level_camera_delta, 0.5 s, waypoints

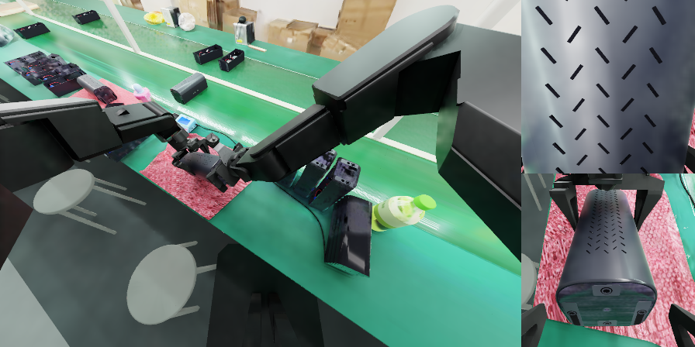R -120 401 254, -60 70 38, 53 0 85, 99. L -235 483 323, 49 82 -30, -53 0 -85, 92. Base. Camera 585, 0 86 50, 100 0 0

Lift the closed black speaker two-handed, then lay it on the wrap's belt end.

R484525513499500500500 L500500500500500500459 B500500500
